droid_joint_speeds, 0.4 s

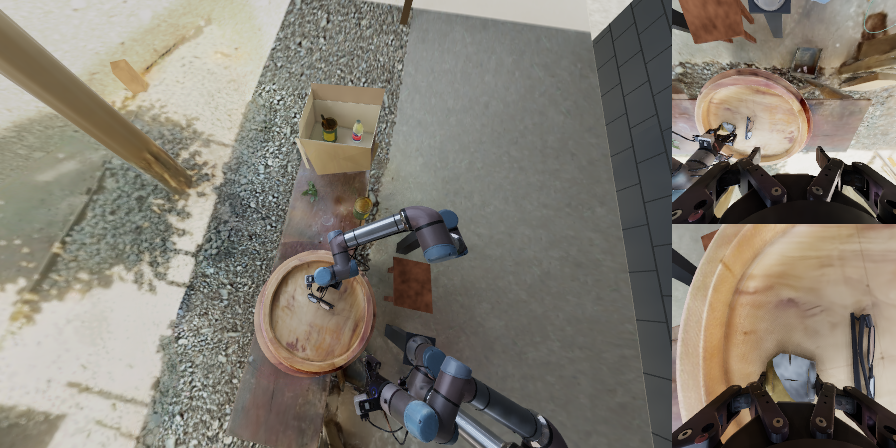R joints 117 -54 76 -112 -90 44, 575 92 97, 0 0 -100, 27 96 0, 70. L joints 72 -127 112 -103 -81 -15, 371 408 417, 49 0 -87, 1 100 0, 87. Camera 508 144 1384, 6 -28 -96, -98 -20 0

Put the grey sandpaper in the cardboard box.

[-0.08, -0.14, 0.02, 0.13, 0.00, -0.08, 0.66, 0.00, 0.00, 0.00, 0.00, 0.00, 0.00, 0.01]
